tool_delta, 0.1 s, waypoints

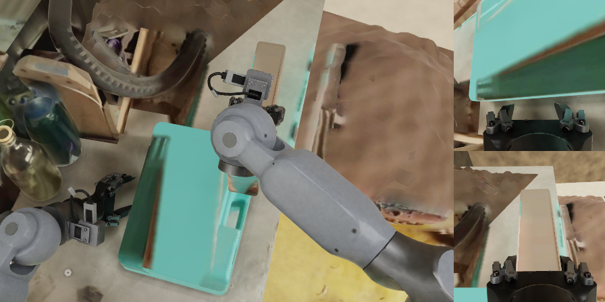R 67 842 532, 16 74 65, 97 0 -24, 64. L -211 993 400, 41 72 55, -14 65 -75, 68. Camera 1024, 0 89 45, 100 0 0

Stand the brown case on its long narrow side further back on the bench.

R559513533500504501459 L500500500500500500499
